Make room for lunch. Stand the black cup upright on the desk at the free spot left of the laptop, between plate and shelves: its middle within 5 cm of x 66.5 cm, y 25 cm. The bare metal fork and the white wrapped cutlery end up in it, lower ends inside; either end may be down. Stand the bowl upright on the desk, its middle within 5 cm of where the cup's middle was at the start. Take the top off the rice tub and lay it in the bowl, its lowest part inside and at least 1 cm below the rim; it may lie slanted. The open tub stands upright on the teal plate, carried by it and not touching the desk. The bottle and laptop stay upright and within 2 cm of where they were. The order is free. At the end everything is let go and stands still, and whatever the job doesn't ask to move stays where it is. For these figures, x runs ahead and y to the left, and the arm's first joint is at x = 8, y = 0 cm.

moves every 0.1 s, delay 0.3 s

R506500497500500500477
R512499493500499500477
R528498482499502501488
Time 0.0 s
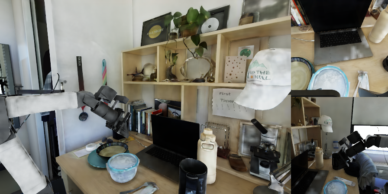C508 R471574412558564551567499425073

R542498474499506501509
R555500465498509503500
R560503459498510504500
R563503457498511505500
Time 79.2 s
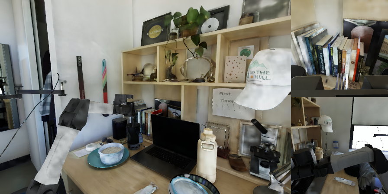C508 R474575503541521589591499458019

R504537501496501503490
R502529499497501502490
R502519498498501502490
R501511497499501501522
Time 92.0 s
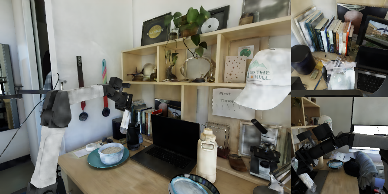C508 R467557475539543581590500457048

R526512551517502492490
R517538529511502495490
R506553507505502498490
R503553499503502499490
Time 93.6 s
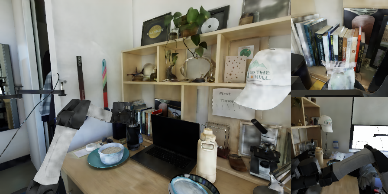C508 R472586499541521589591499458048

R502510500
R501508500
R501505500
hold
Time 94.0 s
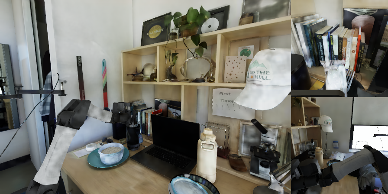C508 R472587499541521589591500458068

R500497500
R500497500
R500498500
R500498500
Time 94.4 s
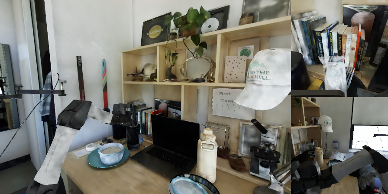C508 R472589499542522588590499457068

hold
R499498500
R500498500
R500498500
hold
R496498493496500502500
R493498485491500504500
R488492474487500507500
R483482465483500508500
R478474455481499509500
R475468450480499510500
R477462452483499508500
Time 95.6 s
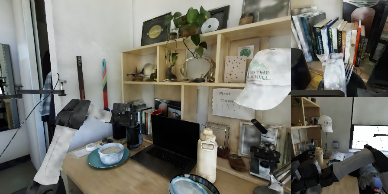C508 R471590497541527587590500457068

R478460456486499507500
R482467466490499505500
R486476474492499504500
R490486482494499503500
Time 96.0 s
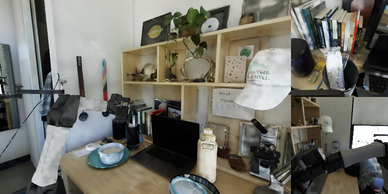C508 R465581484538546580590500457068

R492491488496499502500
R494491491
R496488494
R497486495
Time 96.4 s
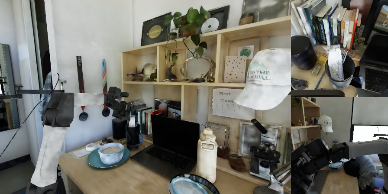C508 R463575478537553577590500457068

R497485496
R497485497
R498485498
R499489499
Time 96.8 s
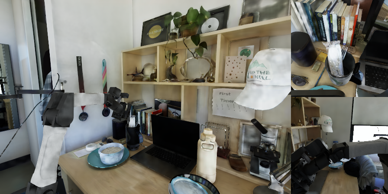C508 R462576477536555575590500457068

R499495500
R499502501
R500505501
R500505501
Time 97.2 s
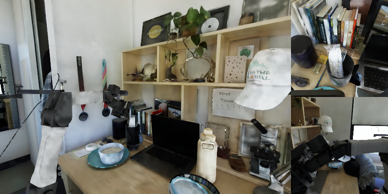C508 R462572476537553577590500457068

R500505501
R500505501
R501505501
R501505500
R500505501
R500504501
R500504501
R501504500
R501504500
R501504500
R500504501
R500504501
R500504500
R501502500
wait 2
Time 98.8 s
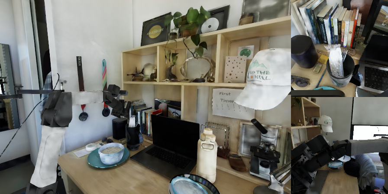C508 R461572477536553577590500457068

done
